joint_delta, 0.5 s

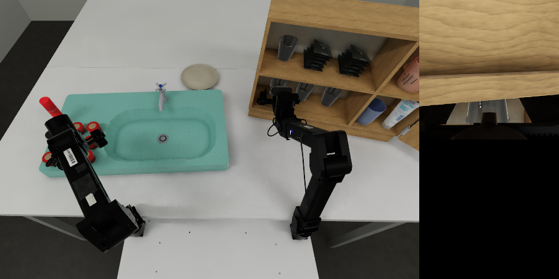R joints 8 107 63 30 12 2, 542 -247 94, 97 -5 -23, 5 100 1, 81. L joints 39 65 65 -58 -1 -2, 215 473 125, 40 33 -85, -65 76 -1, 85. Camera -193 29 837, 54 1 -84, 1 -100 0

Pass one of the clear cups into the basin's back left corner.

R500497503492504501459 L389446590365675648502
